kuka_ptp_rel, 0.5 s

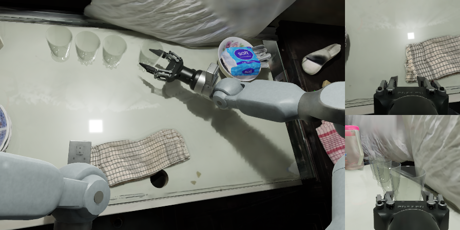R joints -166 -62 69 68 99 39 -15, 630 -38 69, 55 79 -27, 82 -57 -1, 65. L joints 128 45 -53 -143 -148 -10 -48, 251 182 83, 22 -2 -98, -9 -100 0, 46. Camera 148 198 868, 31 -34 -89, -11 -94 32

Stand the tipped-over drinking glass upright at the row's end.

R: PTP_REL {A1 -0.95, A2 -0.33, A3 0.57, A4 -0.98, A5 0.16, A6 1.03, A7 -0.37}
R: GRIP(23.1)
L: GRIP(45.1)
